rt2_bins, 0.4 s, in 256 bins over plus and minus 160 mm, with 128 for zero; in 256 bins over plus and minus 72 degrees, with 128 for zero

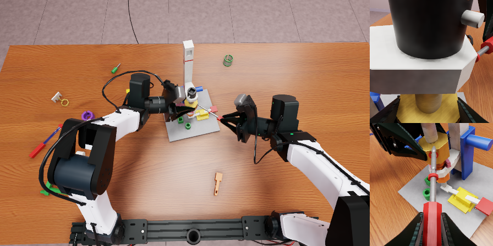R 328 -106 151, 42 79 -45, 79 -56 -24, 16. L 397 6 134, 16 -95 -27, -99 -17 1, 44. Camera 58 35 795, 37 -1 -93, -2 -100 1

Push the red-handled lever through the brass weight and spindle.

0 128 128 128 128 128 128 255 128 128 128 128 128 128 255
